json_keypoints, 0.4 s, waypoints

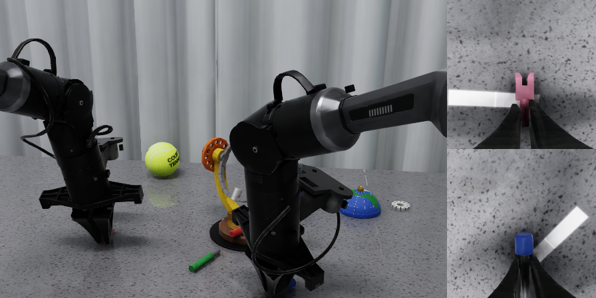R 277 -72 14, 27 -2 -96, -72 -67 -18, 5. L 385 189 13, 26 -7 -96, 6 -99 9, 6. Camera -311 -83 391, 94 12 -32, 13 -99 0
{"right": {"points": [244.8, -69.5, 129.9, 286.1, -63.9, 16.7, 268.0, -80.9, 12.1]}, "left": {"points": [353.5, 197.8, 128.7, 385.8, 176.4, 14.4, 384.2, 202.4, 12.0]}}

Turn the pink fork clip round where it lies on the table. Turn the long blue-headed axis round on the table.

{"right": {"points": [245.3, -69.3, 130.4, 290.5, -60.0, 17.9, 262.7, -85.7, 11.2]}, "left": {"points": [354.0, 197.1, 129.0, 386.4, 169.1, 15.2, 384.1, 208.7, 11.7]}}
